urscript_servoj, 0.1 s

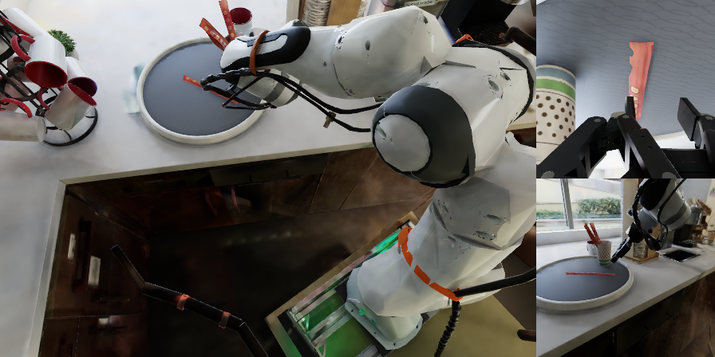R joints -23 19 26 -119 46 167 -70, 706 19 111, 54 30 -79, -45 89 3, 43. Camera 115 271 817, 35 -22 -91, -55 -84 -1
servoj([-0.3980, 0.3334, 0.4467, -2.0747, 0.7974, 2.9213, -1.2280])
rq_move(130)

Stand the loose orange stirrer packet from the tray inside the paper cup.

servoj([-0.4037, 0.3823, 0.4666, -2.0299, 0.8100, 2.9547, -1.2680])
rq_move(128)
